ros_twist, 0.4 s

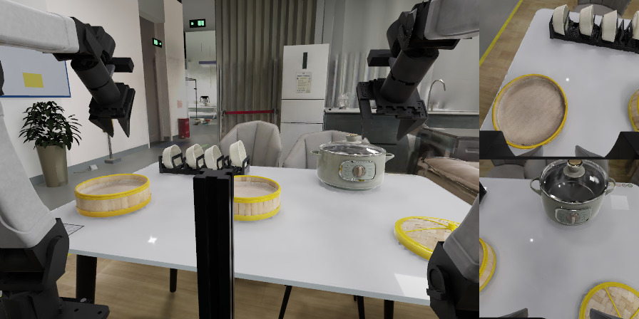R 334 -301 244, 73 0 -69, -2 -100 -2, 74. L 335 343 238, 73 9 -67, 12 -99 -1, 39. Camera -286 -49 329, 96 12 -24, 12 -99 0

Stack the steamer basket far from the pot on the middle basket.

right_twist: {linear: {x: 0.000, y: 0.000, z: 0.000}, angular: {x: 0.00, y: 0.00, z: 0.00}}
right_gripper: {position: 0.074}
left_twist: {linear: {x: 0.025, y: 0.226, z: -0.129}, angular: {x: -0.02, y: 0.06, z: 0.61}}
left_gripper: {position: 0.037}
